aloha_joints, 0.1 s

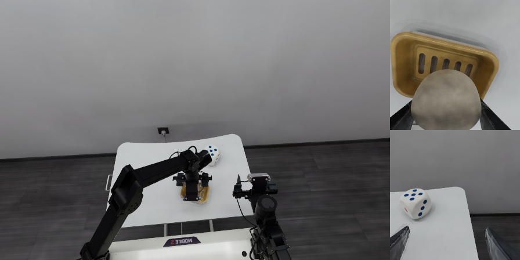R joints 7 3 0 -10 8 3, 242 -301 185, 97 -3 -25, -4 -100 -2, 83. L joints -53 135 108 -61 -2 133, 280 -65 67, 1 -1 -100, 11 99 -1, 65. Camera -88 -61 952, 62 -4 -79, -9 -100 -2
[-0.922, 2.354, 1.893, -1.071, -0.037, 2.323, 0.78, 0.125, 0.050, -0.001, -0.176, 0.140, 0.048, 1.00]

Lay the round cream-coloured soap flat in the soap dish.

[-0.942, 2.361, 1.917, -1.121, -0.039, 2.329, 0.29, 0.125, 0.050, -0.001, -0.176, 0.140, 0.048, 1.00]
